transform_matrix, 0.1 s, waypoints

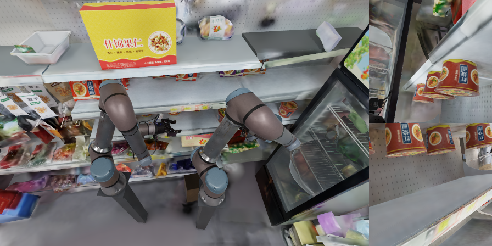R 451 -373 -35, 42 90 9, -90 40 17, 87. L 366 -62 -75, 44 -85 -29, 87 48 -9, 87. Camera -369 -174 851, 64 6 -77, 10 -100 0
right matrix: -0.114 -0.900 0.422 0.451 0.150 0.404 0.902 -0.373 -0.982 0.166 0.088 -0.035; gripper: 0.087
left matrix: -0.220 0.873 0.436 0.366 0.216 0.479 -0.851 -0.062 -0.951 -0.093 -0.294 -0.075; gripper: 0.087

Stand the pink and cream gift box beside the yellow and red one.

right matrix: -0.058 -0.890 0.453 0.456 0.232 0.429 0.873 -0.407 -0.971 0.156 0.181 -0.137
left matrix: -0.189 0.864 0.467 0.373 0.188 0.498 -0.846 -0.086 -0.964 -0.072 -0.257 -0.191
